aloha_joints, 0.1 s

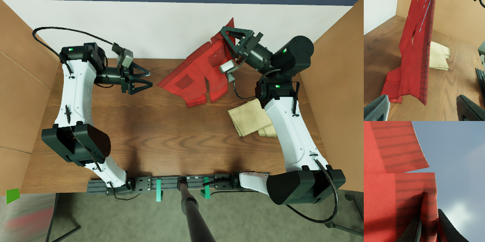R joints 1 88 79 22 -52 -109, 436 -119 471, 64 76 13, -44 22 87, 12. L joints 5 113 113 -92 75 76, 384 131 330, 11 -95 -28, -94 -19 28, 59. Camera 65 30 785, 32 -4 -95, -3 -100 4
[0.094, 1.977, 1.974, -1.605, 1.315, 1.327, 0.60, 0.023, 1.540, 1.381, 0.379, -0.906, -1.904, 0.12]

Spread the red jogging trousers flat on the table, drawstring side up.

[0.032, 1.968, 1.976, -1.501, 1.261, 1.210, 0.60, 0.023, 1.540, 1.381, 0.379, -0.906, -1.904, 0.00]
